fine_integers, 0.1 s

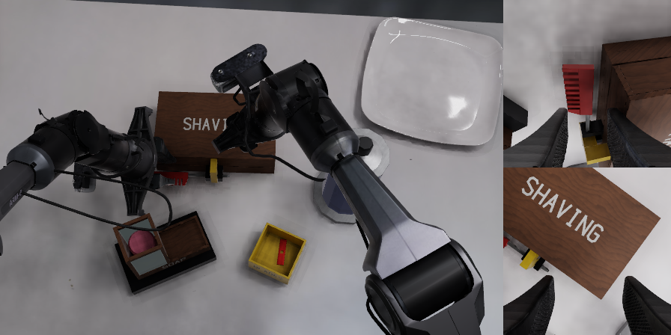R 425 -9 148, 27 21 -94, 61 -79 0, 49. L 376 132 60, 20 -42 -89, 98 4 20, 29. Camera 8 -37 985, 38 3 -92, 8 -100 0
42457,-909,14784,-28294,-9707,-4924,4930,37618,13194,6039,18970,18925,-2219,2894

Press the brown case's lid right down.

42647,-873,14795,-28257,-9706,-4962,5008,36916,15661,8834,18862,19147,-2408,2804
